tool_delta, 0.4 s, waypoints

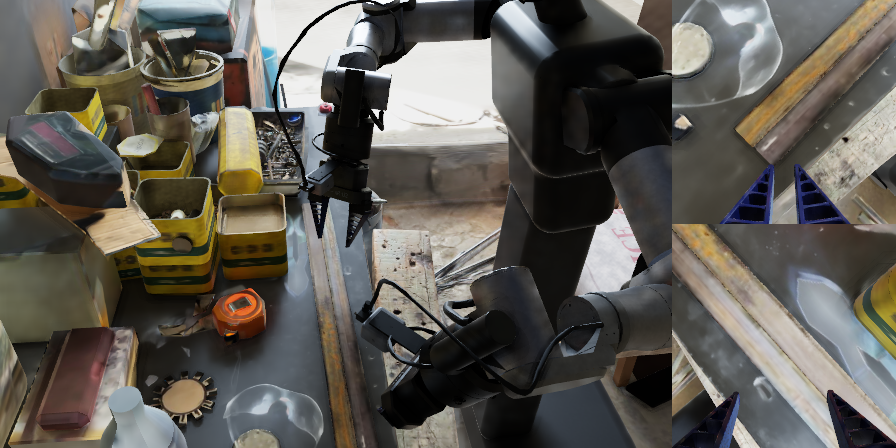R -6 711 907, -16 90 -40, -82 10 56, 63. L 67 691 513, -45 82 35, 60 -1 80, 16. Camera 784, 0 60 80, 100 0 0

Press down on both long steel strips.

R436548463486492548485 L504502528500500501499
